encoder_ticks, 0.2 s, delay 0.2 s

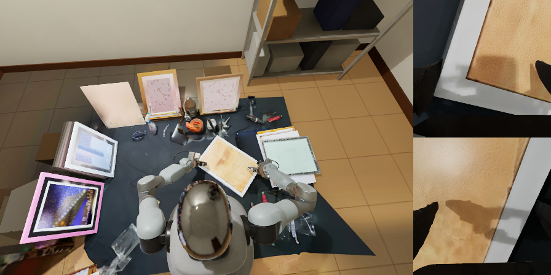R joints -34 35 -45 61 111 -24 7, 356 -410 21, 20 18 -96, -39 -89 -25, 92. L joints 21 -70 57 -54 -84 22 -7, 468 21 24, 26 -38 -89, -37 -89 27, 92. Camera 60 -11 1523, 39 -2 -92, -7 -100 -1
1662,2450,1535,2744,3314,1773,2128,92,2285,1256,2692,1437,1097,2293,1964,92

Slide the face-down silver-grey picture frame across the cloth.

1709,2474,1488,2702,3245,1776,2055,92,2342,1304,2655,1293,1002,2333,1790,92
